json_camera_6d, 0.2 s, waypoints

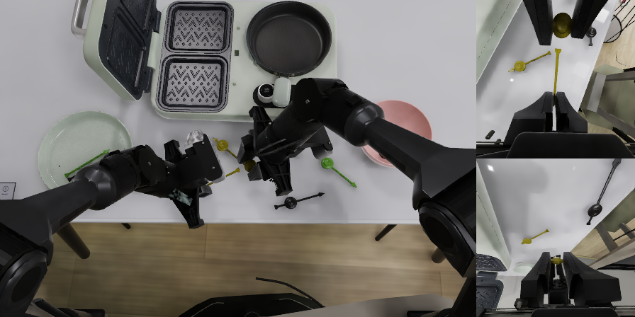R 21 13 828, -42 45 79, 30 89 -34, 20. L -65 50 858, 42 18 89, 30 90 -33, 2. Camera 857, -4 -34 -94
{"right": {"position": [0.021, 0.013, 0.828], "rotation": [0.856, -0.098, 0.508, 0.304, 0.890, -0.340], "gripper": 0.020}, "left": {"position": [-0.065, 0.050, 0.858], "rotation": [0.855, -0.405, -0.325, 0.301, 0.896, -0.327], "gripper": 0.002}}

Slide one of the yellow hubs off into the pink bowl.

{"right": {"position": [0.021, 0.013, 0.828], "rotation": [0.859, -0.095, 0.503, 0.297, 0.893, -0.339], "gripper": 0.009}, "left": {"position": [-0.067, 0.051, 0.858], "rotation": [0.858, -0.407, -0.313, 0.302, 0.894, -0.332], "gripper": 0.000}}
